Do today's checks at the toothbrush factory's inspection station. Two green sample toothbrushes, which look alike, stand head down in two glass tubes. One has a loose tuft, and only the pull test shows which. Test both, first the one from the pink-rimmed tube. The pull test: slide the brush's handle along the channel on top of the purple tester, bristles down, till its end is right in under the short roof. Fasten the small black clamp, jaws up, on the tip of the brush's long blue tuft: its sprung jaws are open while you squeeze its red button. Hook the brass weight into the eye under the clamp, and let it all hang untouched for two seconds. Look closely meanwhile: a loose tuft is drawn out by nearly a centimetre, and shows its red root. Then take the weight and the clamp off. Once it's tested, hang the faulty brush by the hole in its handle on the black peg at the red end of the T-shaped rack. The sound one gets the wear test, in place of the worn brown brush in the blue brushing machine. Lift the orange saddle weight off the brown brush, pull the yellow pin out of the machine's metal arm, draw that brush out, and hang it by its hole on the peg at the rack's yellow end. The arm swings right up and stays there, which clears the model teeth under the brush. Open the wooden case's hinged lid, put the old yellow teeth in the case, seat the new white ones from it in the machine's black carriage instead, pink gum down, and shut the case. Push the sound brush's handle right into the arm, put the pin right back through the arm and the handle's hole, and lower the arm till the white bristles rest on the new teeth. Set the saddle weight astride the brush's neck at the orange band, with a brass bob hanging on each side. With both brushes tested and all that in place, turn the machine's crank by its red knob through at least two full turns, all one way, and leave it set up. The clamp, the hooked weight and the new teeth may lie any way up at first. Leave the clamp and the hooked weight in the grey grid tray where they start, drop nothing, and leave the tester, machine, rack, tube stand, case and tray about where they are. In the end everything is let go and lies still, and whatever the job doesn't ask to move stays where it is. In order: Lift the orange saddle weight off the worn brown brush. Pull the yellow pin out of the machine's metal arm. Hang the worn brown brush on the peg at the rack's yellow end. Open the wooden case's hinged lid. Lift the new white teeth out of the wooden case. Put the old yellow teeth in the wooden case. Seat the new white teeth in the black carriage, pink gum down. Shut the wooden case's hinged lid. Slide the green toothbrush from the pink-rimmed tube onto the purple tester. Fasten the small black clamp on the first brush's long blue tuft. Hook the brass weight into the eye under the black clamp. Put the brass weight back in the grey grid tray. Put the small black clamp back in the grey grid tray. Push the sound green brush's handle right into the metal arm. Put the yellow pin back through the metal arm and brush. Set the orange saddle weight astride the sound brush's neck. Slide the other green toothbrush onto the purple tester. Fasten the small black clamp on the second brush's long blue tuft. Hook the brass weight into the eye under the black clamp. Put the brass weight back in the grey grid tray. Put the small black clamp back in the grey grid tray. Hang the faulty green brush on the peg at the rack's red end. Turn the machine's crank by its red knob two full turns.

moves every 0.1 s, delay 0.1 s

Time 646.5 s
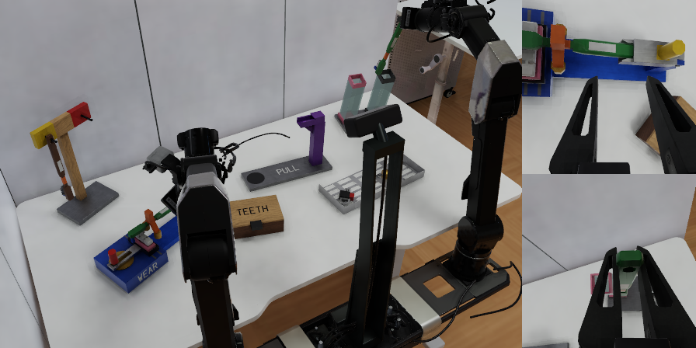C540 R584640574464539585593527526016 L450690465459573555558473577038

R490499494492499509490 L527492513506501490500
R487501494493499509490 L527492513506500491500
R485505491490499511490 L530491514507499489500
R486503492492499509490 L527493512506501491500
